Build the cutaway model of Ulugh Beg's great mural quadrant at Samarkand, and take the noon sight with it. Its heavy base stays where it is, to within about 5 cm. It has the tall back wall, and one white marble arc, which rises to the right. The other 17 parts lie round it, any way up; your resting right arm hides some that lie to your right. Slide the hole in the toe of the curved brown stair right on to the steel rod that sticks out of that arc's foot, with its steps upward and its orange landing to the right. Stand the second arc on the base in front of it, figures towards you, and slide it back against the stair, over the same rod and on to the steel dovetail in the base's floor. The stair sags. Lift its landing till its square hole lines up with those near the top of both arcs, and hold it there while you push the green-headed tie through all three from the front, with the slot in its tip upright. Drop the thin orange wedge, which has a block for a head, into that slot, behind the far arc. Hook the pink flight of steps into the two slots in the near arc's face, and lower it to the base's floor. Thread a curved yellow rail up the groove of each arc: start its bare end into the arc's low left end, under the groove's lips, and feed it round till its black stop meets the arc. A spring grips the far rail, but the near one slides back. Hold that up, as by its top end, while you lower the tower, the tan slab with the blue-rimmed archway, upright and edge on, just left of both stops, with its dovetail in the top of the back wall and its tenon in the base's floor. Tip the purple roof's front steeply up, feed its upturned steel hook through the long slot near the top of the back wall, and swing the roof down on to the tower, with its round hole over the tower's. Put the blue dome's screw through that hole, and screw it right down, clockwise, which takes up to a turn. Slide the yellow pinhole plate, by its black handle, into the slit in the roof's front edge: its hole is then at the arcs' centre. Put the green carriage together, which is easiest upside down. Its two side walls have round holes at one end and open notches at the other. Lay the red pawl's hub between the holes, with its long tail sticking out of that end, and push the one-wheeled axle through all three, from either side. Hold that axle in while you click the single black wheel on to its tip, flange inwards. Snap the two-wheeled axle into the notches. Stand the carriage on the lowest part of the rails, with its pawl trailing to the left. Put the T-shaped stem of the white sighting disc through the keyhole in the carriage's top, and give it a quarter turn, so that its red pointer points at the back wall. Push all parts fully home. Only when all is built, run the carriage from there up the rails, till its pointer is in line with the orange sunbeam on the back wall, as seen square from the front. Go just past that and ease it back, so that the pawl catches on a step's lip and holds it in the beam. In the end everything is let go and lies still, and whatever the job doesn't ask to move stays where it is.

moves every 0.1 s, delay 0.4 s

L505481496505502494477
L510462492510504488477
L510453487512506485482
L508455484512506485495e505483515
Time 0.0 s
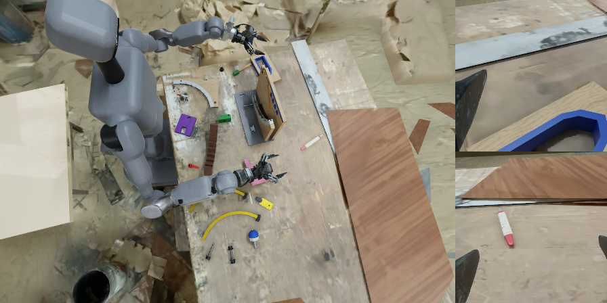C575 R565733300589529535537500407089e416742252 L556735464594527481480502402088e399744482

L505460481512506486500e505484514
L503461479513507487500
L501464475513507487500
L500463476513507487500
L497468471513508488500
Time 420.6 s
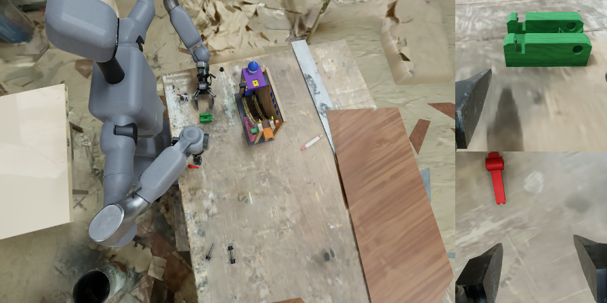C575 R463747305496600501511500599056e417659232 L468768382505538408400503496083e418679503

R492506492
R494505494500501502500
R495504496e496487503
R495503496500501501500e496478505
R495503492498502501500
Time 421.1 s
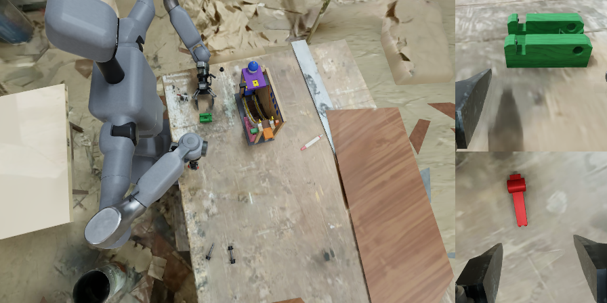C575 R458752301491600500514501599056e412661230 L468768382505538408400503496083e418679503

R495504494
R497503497e499479507
Re501477507
R499499496
hold
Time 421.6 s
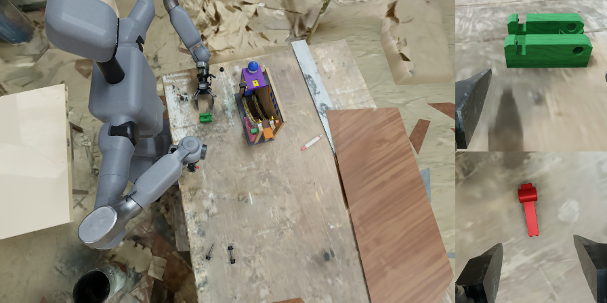C575 R456754299489599500516502599056e410657231 L468768382505538408400503496083e418679503

hold
hold
R498513500500499501468
R496524500500497501468
R493523502501498502476e510502501
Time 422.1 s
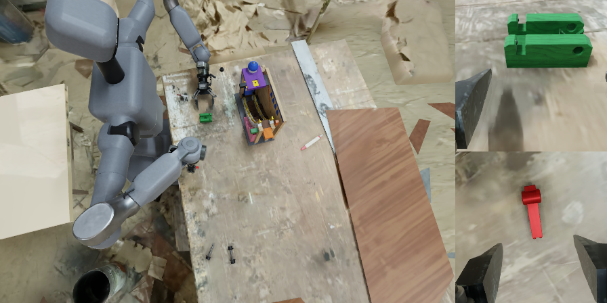C575 R455754298489599500516502599056e410653232 L468768382505538408400503496083e418679503

R494519503501499501492e508498502
R496517498
R494516500
R495512501
R497509501
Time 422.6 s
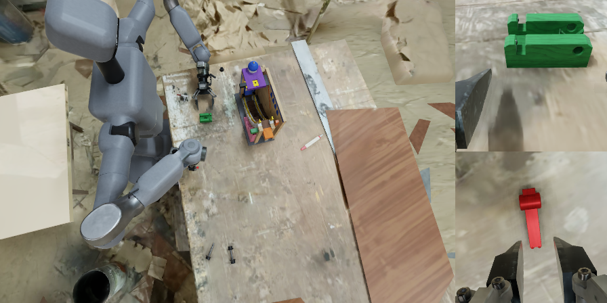C575 R455762299490599500513501599024e413655232 L468768382505538408400503496083e418679503

R499508501
R499508501
R499508501
R499508501
R499508501
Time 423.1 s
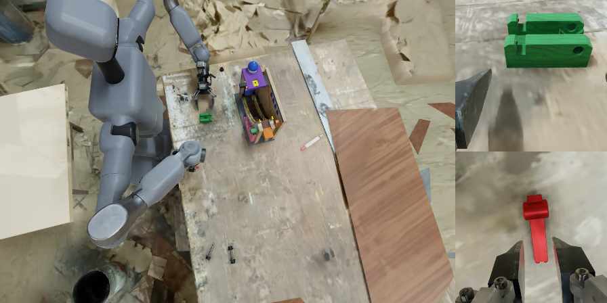C575 R453767298489599500513502599024e415657232 L468768382505538408400503496083e418679503

R500505500
hold
hold
hold
R500500500500500500476
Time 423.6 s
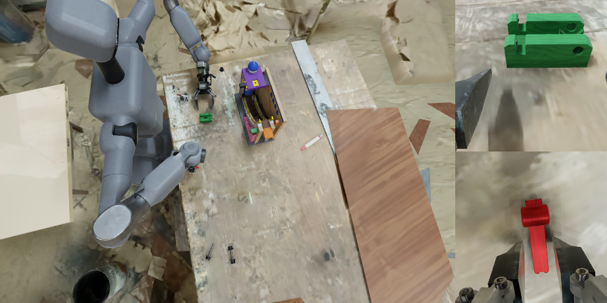C575 R453771299489599500513502599024e416659232 L468768382505538408400503496083e418679503

R500500500500500500476
R500500500500500500485
R500500500500499500490
R500500500500499500490
R500500501500500500490
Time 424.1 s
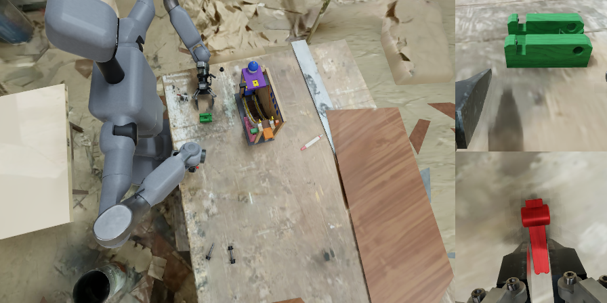C575 R453771298489599500513502599011e416659232 L468768382505538408400503496083e418679503

hold
hold
hold
hold
R501489500 L497488517504500502500
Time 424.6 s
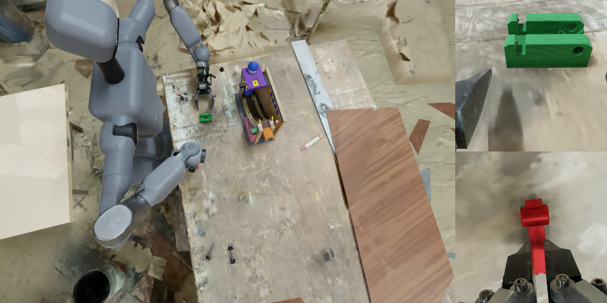C575 R453771299489599500513502599011e416659232 L468768382505538408400503496083e416678503

R502478500 L495477533509499505500
R512482500500493496490 L498473537508497505500
R519492502501488494490 L497478532506497506500
R518496505502488495490 L497485530505497506500
R518498508502486495490 L500490516503499502500
R519499510502483494490 L502496504
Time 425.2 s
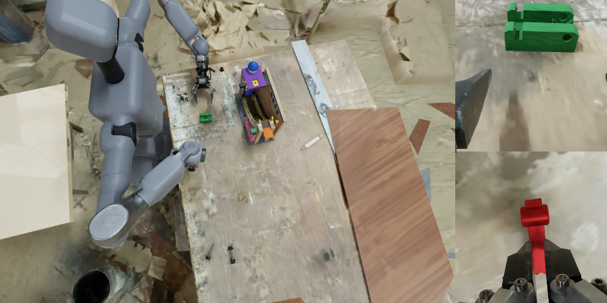C575 R454765299490599500509501600011e415657232 L467762393503547412400497495083e406676506

R516500513502481494490
R514500514502481494490
R510499516502481495490e512489507
R508499518502481495490e516466516
R507499517501480495490
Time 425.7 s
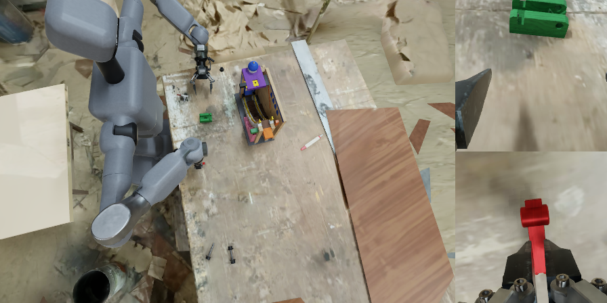C575 R464764303500600502481498598011e418656233 L466758400503551414401492492083e394677507

R505499515500481495490
R504499518501481495490
R504498521501481495490e513483513
R502497522501481495490e513485512
R502497523502481495490
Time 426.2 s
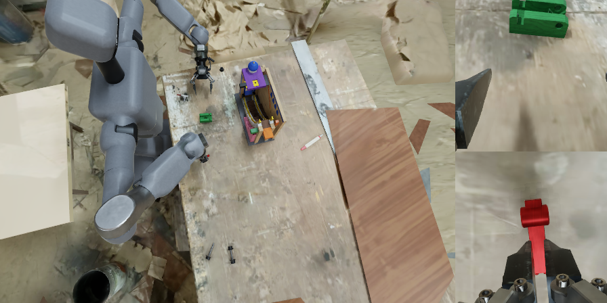C575 R470764312509599508449498586011e424648238 L466758400502551414401492492083e394677507

R501497524502481495490
R500496524502481495490e511485513
R498496525503480495490e511477518
R498496522502480495490
R496496522501481495490
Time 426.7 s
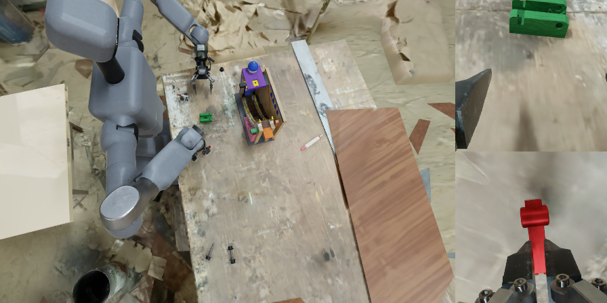C575 R473763323515598515423502564011e430643243 L466758400503551414401492492083e394677507

R495495524502481495490e511478522
R493495524502481496490e510472527
R493496519500481496490
R493495520501481496490
R491495522501480496490e508485519
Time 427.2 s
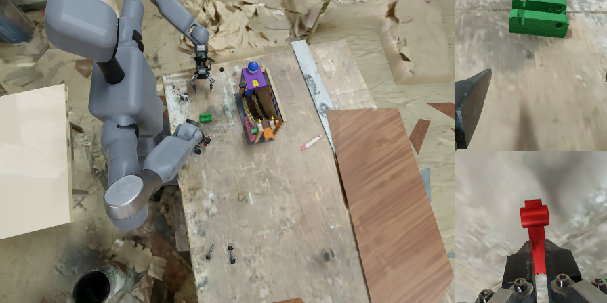C575 R473760337517595527406507533011e435636250 L466758400502551414401492492083e394677507

R490496520501480496490e508484521
R490497517500480496490
R490496516500481496490
R489497517500480497490
R488498515499480497490
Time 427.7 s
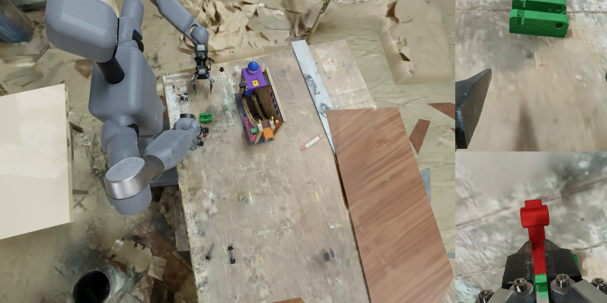C575 R469758348513593534401514499011e439628260 L466758400502551414401492492083e394677507

R490498513498481497490
R490498512498480497490
R491499511498480497490
R491500509498481497490
R492500508497481497490
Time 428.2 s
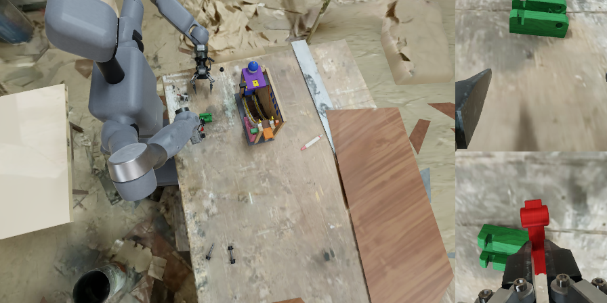C575 R463757356505593536408519465011e443623268 L466758400502551414401492492083e394677507

R493501507496480497490
R494501507496480496490
R495501506496481496490
R496501505496481497490
R498502505495481497490
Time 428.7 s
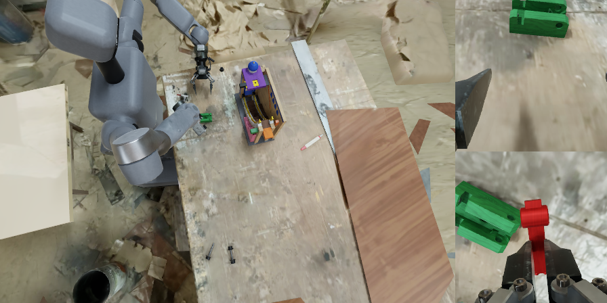C575 R459756361497595532428520434011e447619278 L466758400502551414401492492083e394677507

R500502505494481496490
R501502506494481496490
R502501507494481496490e510501520
R503501509494481495490e512504518
R503501512495482496490
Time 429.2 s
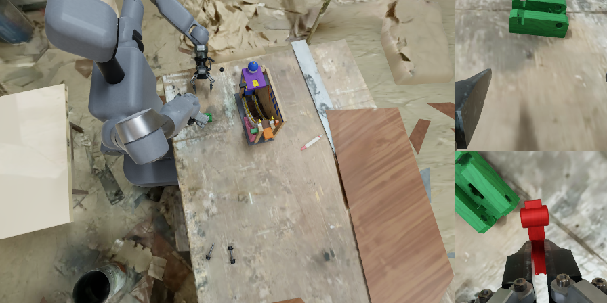C575 R456757364493597522456517412011e450617289 L466758400502551414401492492083e394677507

R504501513494482496490
R506500513494482495490
R504500509497489497490e513511507
R503503506498494498490e517516496
R501505507499496499490
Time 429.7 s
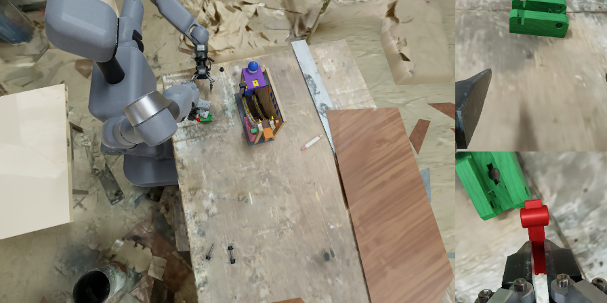C575 R457758368495599509488508401011e455617300 L466758400502551414401492492083e394677507

R501506508499495499490
R502506506499495499490e511510505
R502506505499496499490e512512503
R501506507499496499490
R501503505
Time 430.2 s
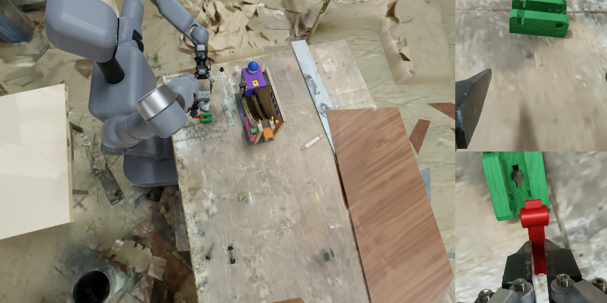C575 R458760372498600503503503400011e460620306 L466758400502551414401492492083e394677507

R501501502
hold
hold
R501502500
R500505500
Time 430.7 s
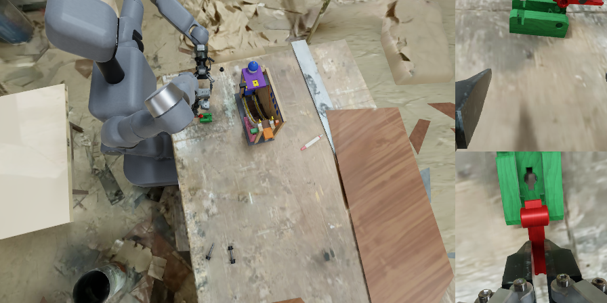C575 R458762374499600501509501400011e463623309 L466758400502551414401492492083e394677507

R500504501
R500502501e504505496
Re503504495
hold
hold
hold
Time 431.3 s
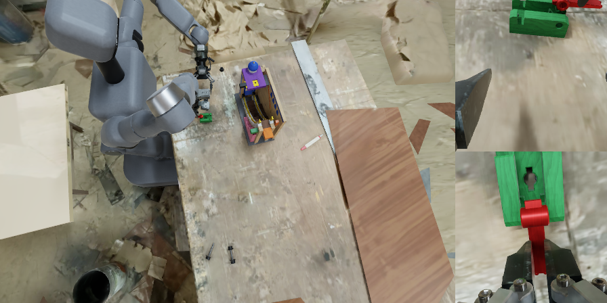C575 R458763374499600501509501400011e463624309 L466758400502551414401492492083e394677507

R501502500
R500504500
R499506500
R499506499e506508497
R499506499e507509496
R498506500
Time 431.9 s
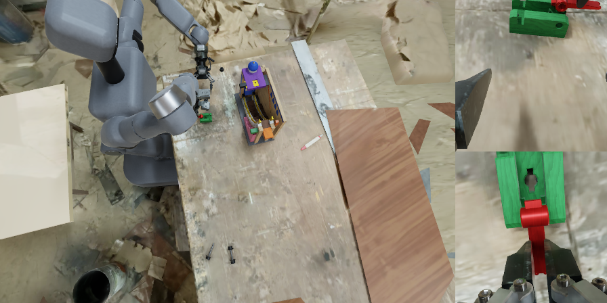C575 R458764374500600501509501400011e465626308 L466758400502551414401492492083e394677507

R499506500
R499506500
R499504500
hold
hold
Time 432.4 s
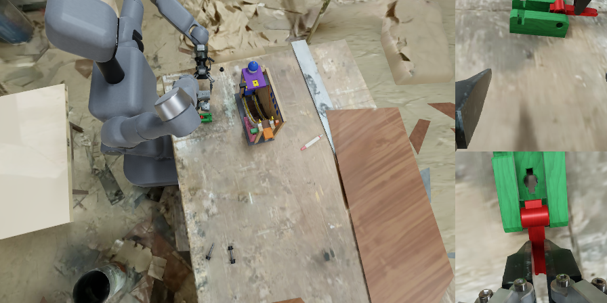C575 R458766374499600501509501400011e467628308 L466758400502551414401492492083e394677507

hold
hold
R500500500501500500514
R500500500501500500512
R500500499500501500510
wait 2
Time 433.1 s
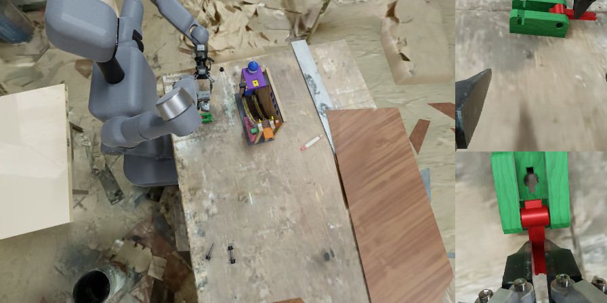C575 R458767374500600502509502400012e467629309 L466758400502551414401492492083e394677507

hold
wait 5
R500493500 L507499512508500502474
R500486500 L514498523516500503474
R501478501 L521494527519501502480
R501474501 L521495527519501502493
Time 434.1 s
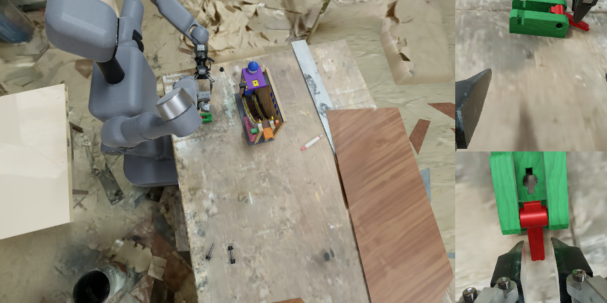C575 R458767374500600502508502400022e467628308 L466758400502551414401492492083e395676507

R502482502 L520496527519501502500
R502492502 L519497527520500502500
L519497527520500502500
Re502504496 L518497527520500502500
Re503504496 L518498528520500502500
